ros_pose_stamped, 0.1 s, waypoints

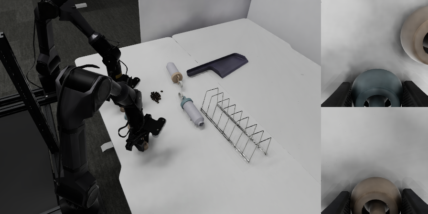R 241 -137 17, 10 -11 -99, -75 -66 0, 37. L 236 138 14, 0 0 -100, -76 -65 0, 37. Camera 71 -662 747, 30 65 -70, 91 -42 0
right_pose: {position: {x: 0.2414, y: -0.1370, z: 0.0166}, orientation: {x: 0.908, y: -0.412, z: 0.071, w: 0.031}}
right_gripper: {position: 0.0366}
left_pose: {position: {x: 0.2365, y: 0.1380, z: 0.0138}, orientation: {x: -0.908, y: 0.418, z: -0.002, w: 0.001}}
left_gripper: {position: 0.0369}

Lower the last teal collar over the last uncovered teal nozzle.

right_pose: {position: {x: 0.2418, y: -0.1367, z: 0.0174}, orientation: {x: 0.907, y: -0.413, z: 0.071, w: 0.031}}
right_gripper: {position: 0.0554}
left_pose: {position: {x: 0.2371, y: 0.1381, z: 0.0140}, orientation: {x: -0.908, y: 0.419, z: -0.002, w: 0.000}}
left_gripper: {position: 0.0550}
